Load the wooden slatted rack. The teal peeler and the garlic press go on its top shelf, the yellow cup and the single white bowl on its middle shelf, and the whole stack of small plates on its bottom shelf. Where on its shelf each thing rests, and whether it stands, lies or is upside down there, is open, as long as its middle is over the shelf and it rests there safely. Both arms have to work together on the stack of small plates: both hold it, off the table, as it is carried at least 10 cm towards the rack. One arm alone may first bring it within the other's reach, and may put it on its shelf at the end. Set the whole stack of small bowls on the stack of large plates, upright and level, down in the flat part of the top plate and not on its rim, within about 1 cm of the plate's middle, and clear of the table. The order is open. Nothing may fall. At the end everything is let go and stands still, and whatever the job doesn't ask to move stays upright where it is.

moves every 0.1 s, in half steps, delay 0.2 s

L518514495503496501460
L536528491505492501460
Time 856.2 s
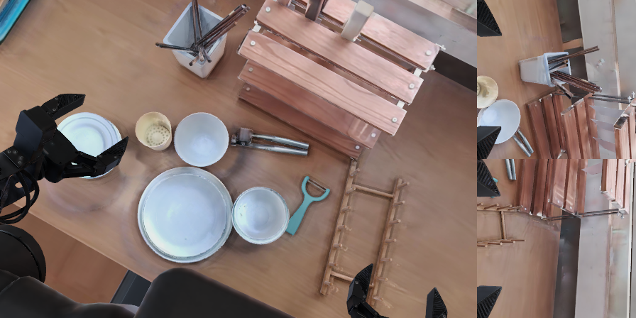C581 R569753248530558576593499464103e518681126 L446756314557559557572498430103e396687198

L556538482505488501460e506500494
L561540481508486502462e500500500
L566546474505490501479
L564548475505490501488
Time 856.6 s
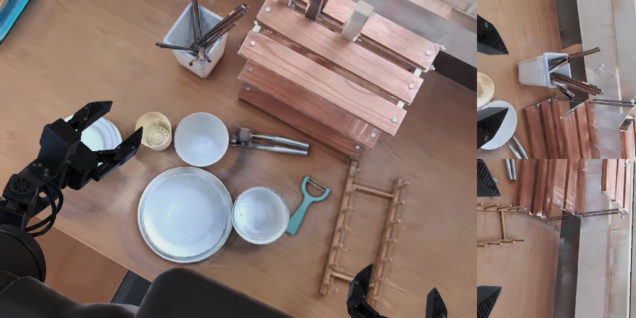C581 R569753248530558576593499464103e518681126 L452761313551557565577504437063e399688196

L565542481507488500500e517520509
L565542481507486500500e510522517
L548528484505494501500
L548528484505494501500
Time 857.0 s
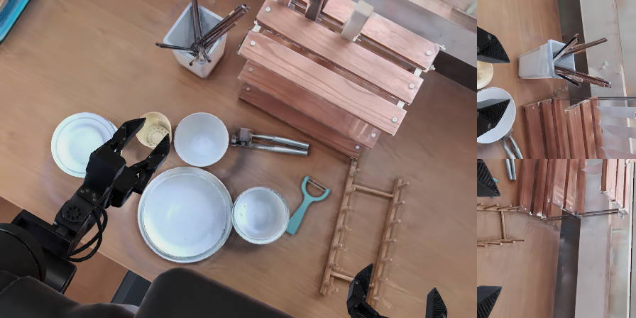C581 R569753248530558576593499464103e518681126 L464770310542554573583509445046e403691196

L550536487508490502500e517528522
L565544481507488500500e522536531
L549528488504496500500
L547524489504494500500
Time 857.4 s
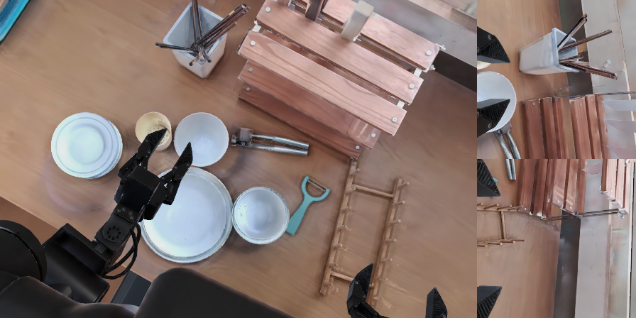C581 R569753248530558576593499464103e518681126 L473777307535551578587514452046e406695199

L543528491506490503500e521530529
L549530486504492500500e516532537
L543522494505496501500
L531518494504496502500
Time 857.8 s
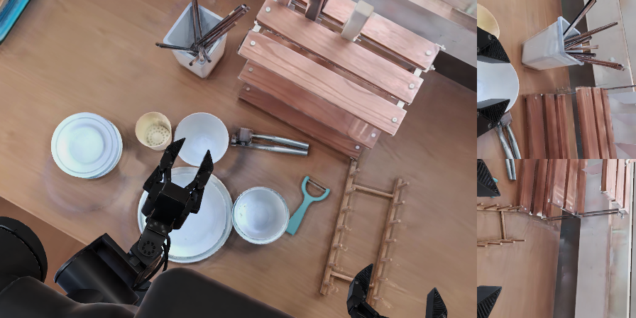C581 R569753248530558576593499464103e518681126 L481783304529548582589517458046e411701203

L528512496504496500500e504518532
L520510495e492518539
L521510497503500501500
L518508499
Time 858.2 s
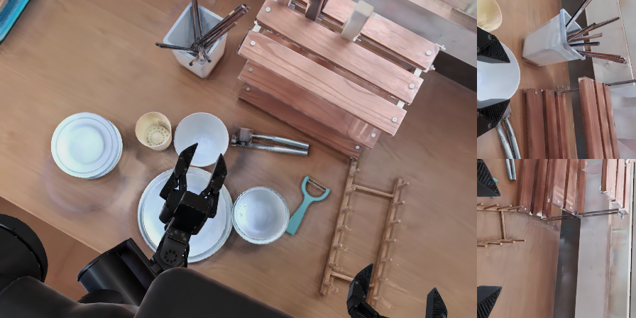C581 R569753248530558576593499464103e518681126 L486786303526546585591518462046e414704208

L517506497e496512533
L512506498503498501500e488514539
L516506500
L513506499
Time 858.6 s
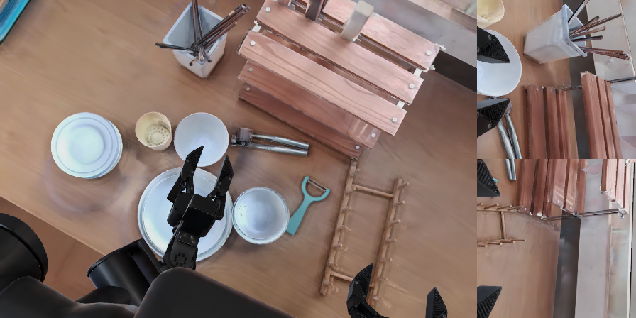C581 R569753248530558576593499464103e518681126 L488788302524546586591519464046e414707213

L507502500
Le494504517
Le494504517
hold
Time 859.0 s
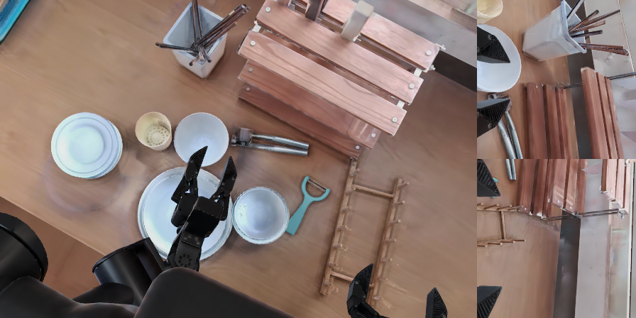C581 R569753248530558576593499464103e518681126 L490789302524545586591520464046e414708216

hold
hold
hold
hold
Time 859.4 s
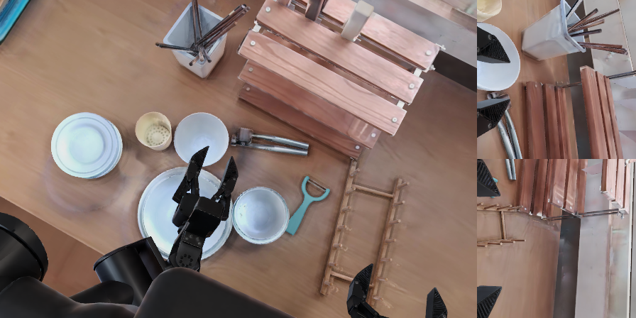C581 R569753248530558576593499464103e518681126 L491789302524545586591520464046e413708218

hold
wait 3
L503514510
L507528517
L513542531
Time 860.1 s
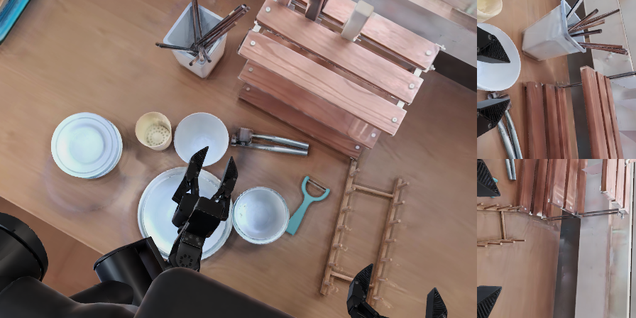C581 R569753248530558576593499464103e518681126 L491789302524545586591520464046e413709219

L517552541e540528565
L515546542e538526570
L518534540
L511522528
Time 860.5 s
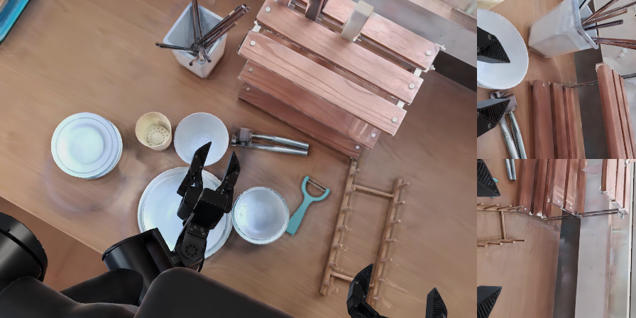C581 R569753248530558576593499464103e518681126 L492799307524546586591519464046e419712225

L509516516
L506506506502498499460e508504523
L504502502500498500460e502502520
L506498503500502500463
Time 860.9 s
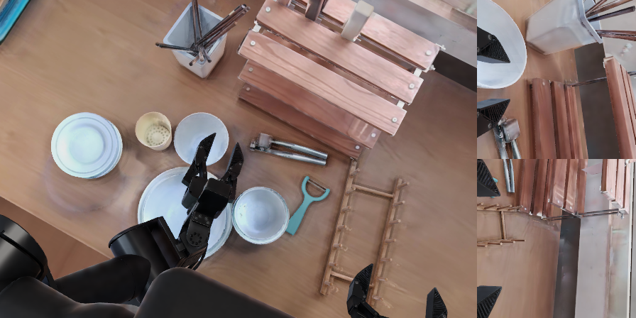C581 R569753248530558576593499464103e518681126 L494803311524545586591520464046e423715232

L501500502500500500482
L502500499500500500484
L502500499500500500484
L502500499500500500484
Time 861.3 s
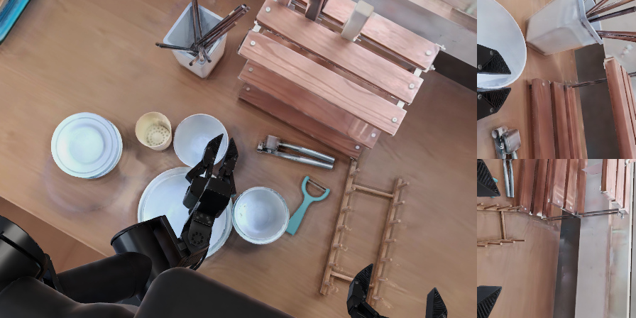C581 R569753248530558576593499464103e518681126 L494803312523545586591520465017e423715234

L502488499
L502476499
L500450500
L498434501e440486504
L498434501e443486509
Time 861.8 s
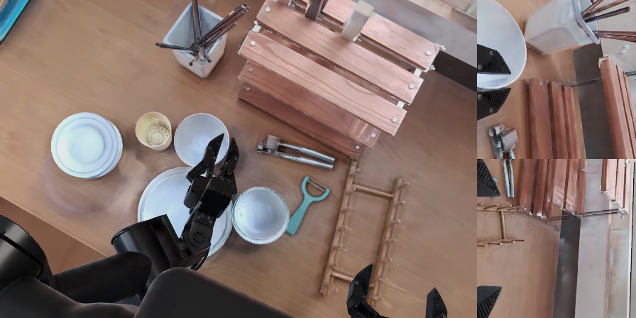C581 R569753248530558576593499464103e518681126 L494800312523545586591520465017e421714234

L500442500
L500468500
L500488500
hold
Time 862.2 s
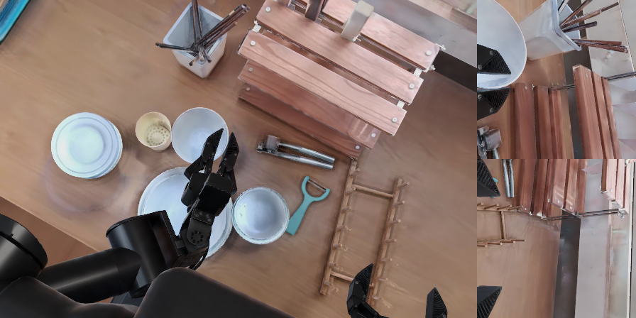C581 R569753248530558576593499464103e518681126 L494789312523545586591520465017e412712234

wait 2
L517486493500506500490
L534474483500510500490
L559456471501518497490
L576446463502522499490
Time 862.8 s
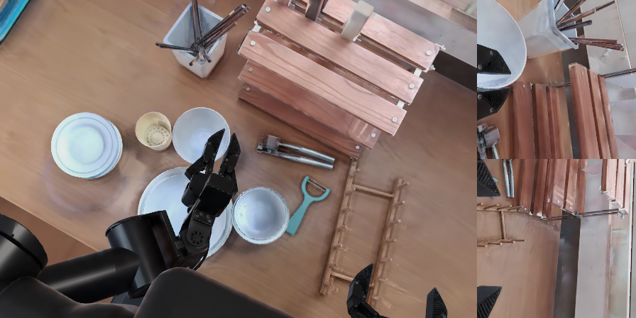C581 R569753248530558576593499464103e518681126 L496787311525545586590520463017e411712234

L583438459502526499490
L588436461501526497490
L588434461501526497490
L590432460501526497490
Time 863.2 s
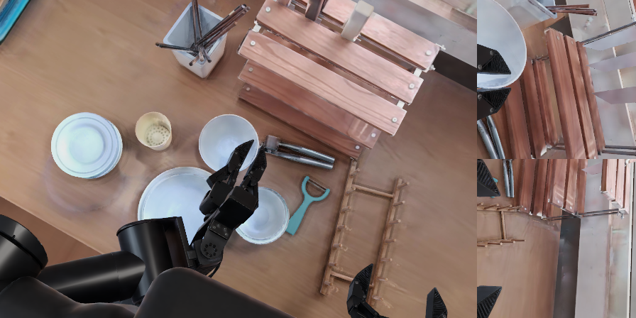C581 R569753248530558576593499464103e518681126 L511778303538546580583520449017e409711235

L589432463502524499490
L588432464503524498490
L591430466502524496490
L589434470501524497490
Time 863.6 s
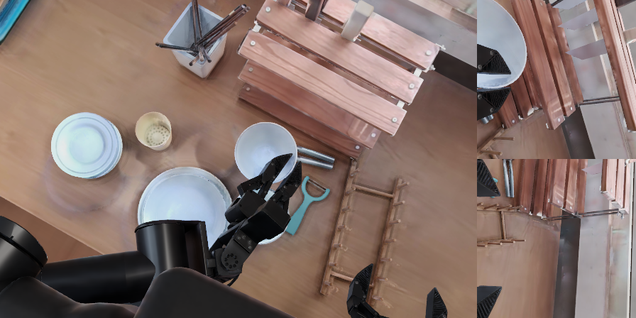C581 R569753248530558576593499464103e518681126 L527766294552546572573521434017e412712239

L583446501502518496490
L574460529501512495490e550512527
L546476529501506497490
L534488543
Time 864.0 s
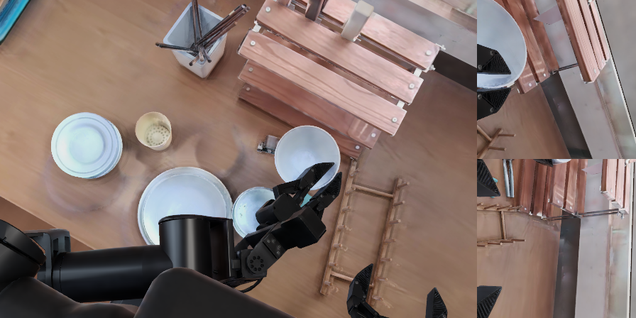C581 R569753248530558576593499464103e518681126 L544756290563546563562520424017e418714243

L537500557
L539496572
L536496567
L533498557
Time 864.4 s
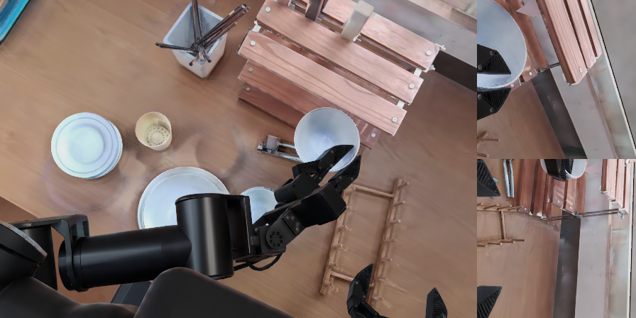C581 R569753248530558576593499464103e518681126 L551755298564546562560520423017e426715247

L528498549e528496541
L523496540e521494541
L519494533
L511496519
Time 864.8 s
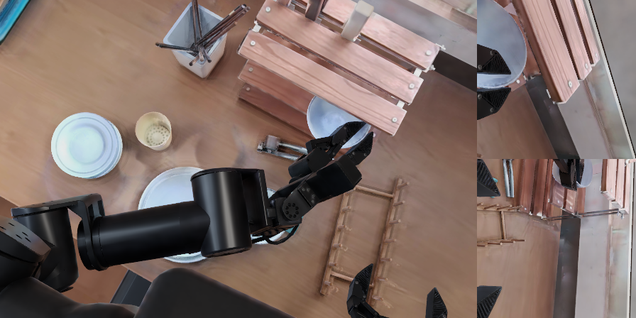C581 R569753248530558576593499464103e518681126 L557756308564546562561519423017e432715253

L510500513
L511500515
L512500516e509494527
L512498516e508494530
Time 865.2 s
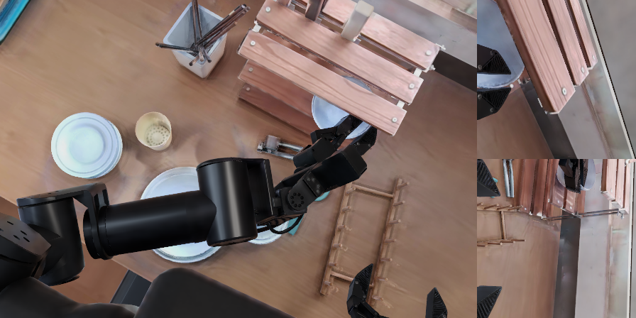C581 R569753248530558576593499464103e518681126 L558757312564545562561520423017e434715257

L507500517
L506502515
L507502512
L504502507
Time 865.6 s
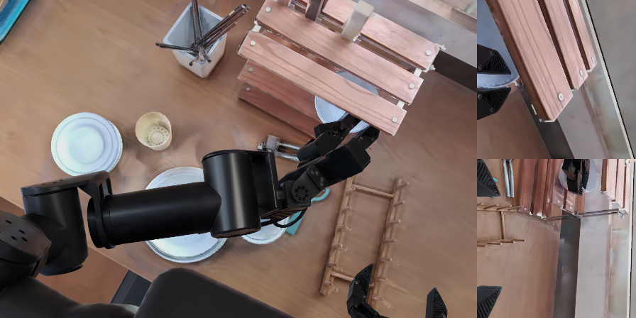C581 R569753248530558576593499464103e518681126 L560757314564545562561520423017e435714261

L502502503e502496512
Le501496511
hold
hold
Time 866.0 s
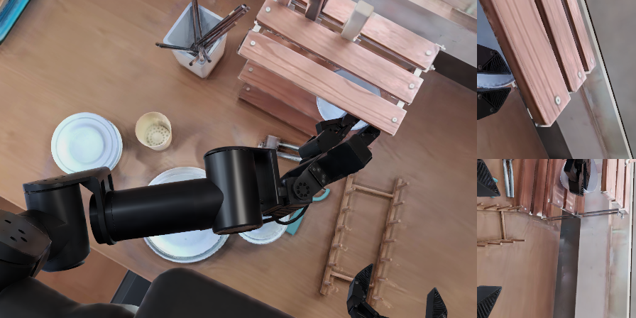C581 R569753248530558576593499464103e518681126 L561757315564545562561519423017e436714262

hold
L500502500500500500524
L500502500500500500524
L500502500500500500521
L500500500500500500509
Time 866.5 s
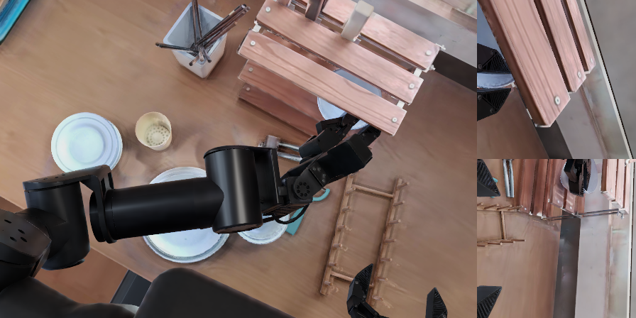C581 R569753248530558576593499464103e518681126 L561757315564544562561519423025e436714263

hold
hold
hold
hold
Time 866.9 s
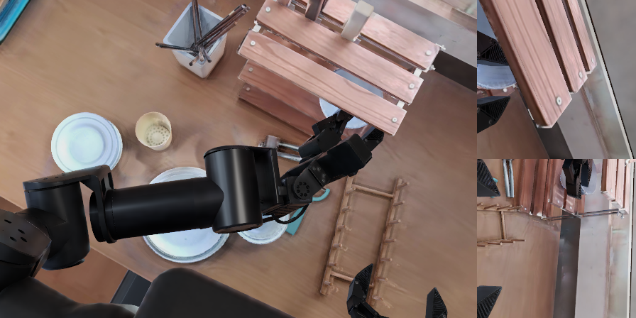C581 R569753248530558576593499464103e518681126 L561757316564545562561520423039e435714262

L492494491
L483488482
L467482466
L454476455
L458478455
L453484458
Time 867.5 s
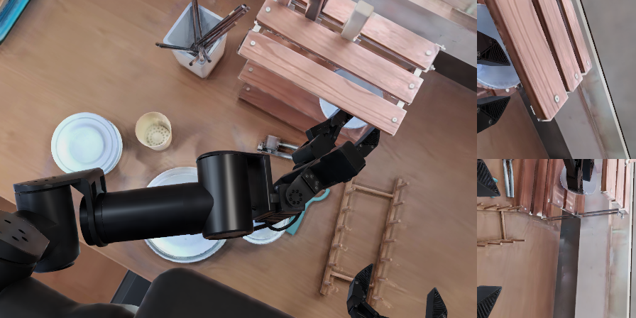C581 R569753248530558576593499464103e518681126 L557753312564544563561520424039e431714261

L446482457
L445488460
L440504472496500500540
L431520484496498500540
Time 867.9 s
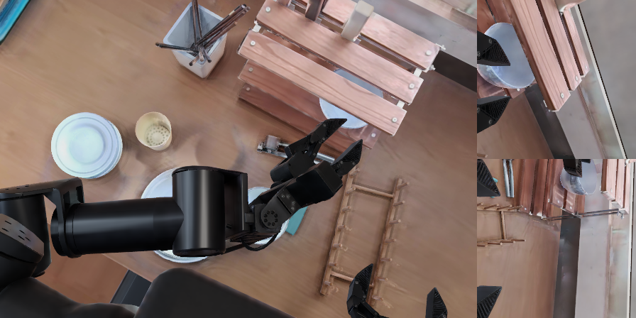C581 R569753248530558576593499464103e518681126 L547748304564544563561520423039e421713258

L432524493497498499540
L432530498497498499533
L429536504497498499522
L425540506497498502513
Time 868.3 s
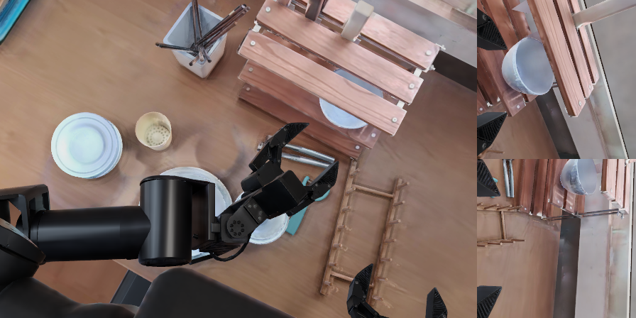C581 R569753248530558576593499464103e518681126 L537750301565544562562517423078e410711256

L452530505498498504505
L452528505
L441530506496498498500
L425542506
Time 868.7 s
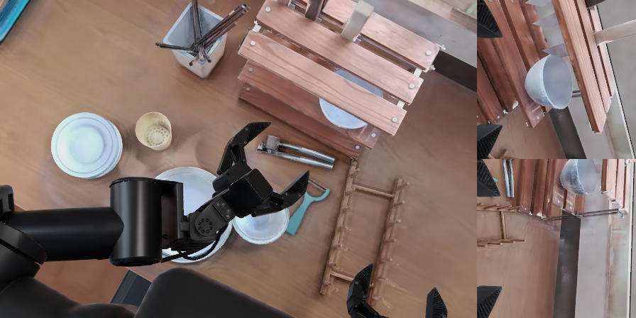C581 R569753248530558576593499464103e518681126 L524755301564545562563516424101e399705256

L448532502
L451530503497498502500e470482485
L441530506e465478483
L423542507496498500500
